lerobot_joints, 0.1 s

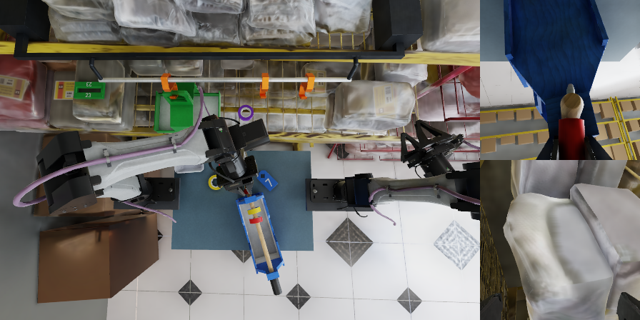R joints -87 105 46 -78 -69 -49, 167 -470 121, 92 32 -24, -23 -8 -97, 66. L joints -70 93 63 -53 41 -87, -1 -10 127, -59 -30 -75, 29 -94 15, 13. Camera 0 -4 775, 13 2 -99, 1 -100 -2
{"right_j1.pos": -86.7, "right_j2.pos": 104.7, "right_j3.pos": 46.3, "right_j4.pos": -78.0, "right_j5.pos": -69.0, "right_j6.pos": -48.6, "right_grip.pos": 74, "left_j1.pos": -70.1, "left_j2.pos": 93.4, "left_j3.pos": 63.2, "left_j4.pos": -53.1, "left_j5.pos": 40.8, "left_j6.pos": -86.6, "left_grip.pos": 15}

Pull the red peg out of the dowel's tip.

{"right_j1.pos": -86.7, "right_j2.pos": 104.7, "right_j3.pos": 46.3, "right_j4.pos": -78.0, "right_j5.pos": -69.0, "right_j6.pos": -48.6, "right_grip.pos": 76, "left_j1.pos": -70.1, "left_j2.pos": 93.4, "left_j3.pos": 63.2, "left_j4.pos": -53.1, "left_j5.pos": 40.9, "left_j6.pos": -86.6, "left_grip.pos": 0}
